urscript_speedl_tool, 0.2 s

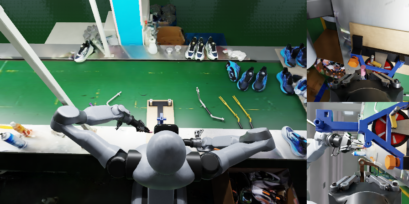R 75 1172 425, -99 5 10, 6 100 3, 10. L -42 1184 500, 71 68 -17, -2 27 96, 11. Camera 1330, -1 84 54, 100 1 0

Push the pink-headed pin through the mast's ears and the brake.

speedl(in_tool([0.024, 0.000, 0.046, 0.07, 0.13, 0.10]), a=5) # right
rq_move(255) # right
speedl(in_tool([0.000, 0.000, 0.000, 0.00, 0.00, 0.00]), a=5) # left
rq_move(255) # left
